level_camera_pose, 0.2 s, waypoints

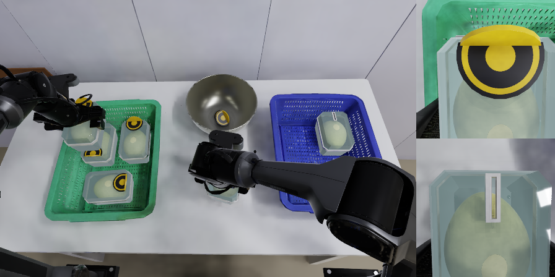R 22 649 248, 17 96 21, 95 -10 -30, 82. L -343 569 373, -1 97 22, 100 0 5, 82. Camera 728, -3 87 50, 100 4 0
R506662312517596521595490470082 L414642343499597522600500505082

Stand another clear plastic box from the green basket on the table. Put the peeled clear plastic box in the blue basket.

R506661312517596521595490470068 L416642342499597523600500505068
